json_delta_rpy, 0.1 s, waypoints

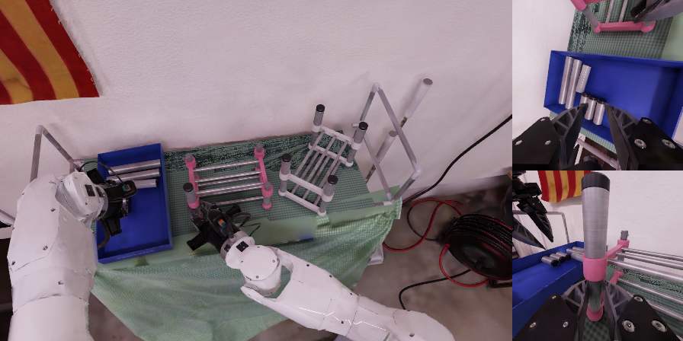R 619 224 42, 80 54 -24, 55 -83 -4, 16. L 639 391 86, 41 -7 -91, -89 -25 -38, 34. Camera 264 126 813, 49 -8 -87, -16 -99 0

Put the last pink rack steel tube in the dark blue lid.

{"right": {"position": {"x": -0.7, "y": 0.5, "z": -0.4}, "rotation": {"roll": -0.4, "pitch": 0.1, "yaw": -0.2}, "grip": 0.00}, "left": {"position": {"x": -12.8, "y": -28.2, "z": 21.2}, "rotation": {"roll": -16.1, "pitch": -3.5, "yaw": 5.6}, "grip": 0.46}}
